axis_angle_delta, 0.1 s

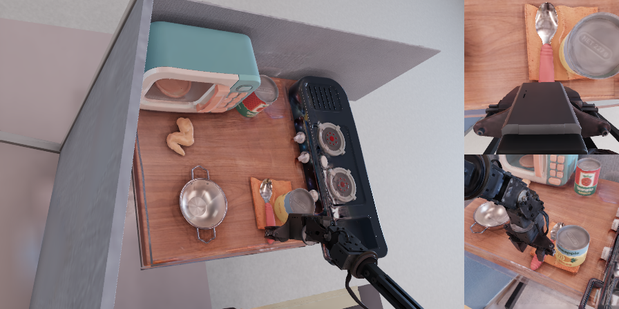R 223 -11 46, 23 -1 -97, -5 -100 0, 39. Camera 136 502 742, 29 -51 -81, -14 -86 49

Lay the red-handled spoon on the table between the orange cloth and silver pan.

position: 0.0 -0.2 -0.1; rotation: -0.13 0.96 -0.23 1.3; gripper: 4.0
